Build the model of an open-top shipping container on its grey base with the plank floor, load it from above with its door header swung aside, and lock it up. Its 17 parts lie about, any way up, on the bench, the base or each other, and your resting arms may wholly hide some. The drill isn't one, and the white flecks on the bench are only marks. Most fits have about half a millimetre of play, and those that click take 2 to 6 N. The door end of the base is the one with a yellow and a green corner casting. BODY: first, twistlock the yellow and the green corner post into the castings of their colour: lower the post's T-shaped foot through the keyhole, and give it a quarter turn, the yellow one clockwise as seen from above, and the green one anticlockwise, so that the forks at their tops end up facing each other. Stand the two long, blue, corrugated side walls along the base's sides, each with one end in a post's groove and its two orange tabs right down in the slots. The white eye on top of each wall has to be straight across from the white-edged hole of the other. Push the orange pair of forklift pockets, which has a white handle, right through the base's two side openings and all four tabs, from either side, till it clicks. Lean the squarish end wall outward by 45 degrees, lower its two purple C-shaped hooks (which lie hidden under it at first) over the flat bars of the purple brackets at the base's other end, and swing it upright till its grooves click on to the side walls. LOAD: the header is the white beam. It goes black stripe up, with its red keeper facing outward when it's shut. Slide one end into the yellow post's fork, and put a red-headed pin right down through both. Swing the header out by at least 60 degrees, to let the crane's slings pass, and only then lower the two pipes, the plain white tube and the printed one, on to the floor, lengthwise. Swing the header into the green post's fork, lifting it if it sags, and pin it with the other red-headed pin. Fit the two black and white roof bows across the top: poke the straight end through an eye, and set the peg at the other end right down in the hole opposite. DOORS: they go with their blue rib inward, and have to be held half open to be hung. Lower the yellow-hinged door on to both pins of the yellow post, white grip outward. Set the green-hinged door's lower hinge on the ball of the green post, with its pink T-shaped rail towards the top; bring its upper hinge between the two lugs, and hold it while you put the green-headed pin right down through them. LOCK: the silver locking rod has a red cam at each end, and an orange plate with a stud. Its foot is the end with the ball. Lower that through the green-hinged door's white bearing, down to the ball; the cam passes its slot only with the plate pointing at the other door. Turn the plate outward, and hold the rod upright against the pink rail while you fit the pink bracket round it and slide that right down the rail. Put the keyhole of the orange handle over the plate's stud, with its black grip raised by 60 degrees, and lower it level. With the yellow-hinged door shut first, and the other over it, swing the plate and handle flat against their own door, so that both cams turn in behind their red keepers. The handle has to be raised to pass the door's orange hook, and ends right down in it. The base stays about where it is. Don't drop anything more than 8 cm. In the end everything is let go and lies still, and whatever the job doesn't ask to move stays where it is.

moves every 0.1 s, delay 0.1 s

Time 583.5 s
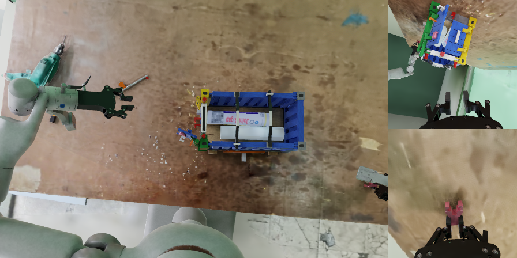C583 R666782234499600500532501595011e627677176 L461714293587549504478531592021e379686216

R501475503
R501483504
R501492504
hold
hold
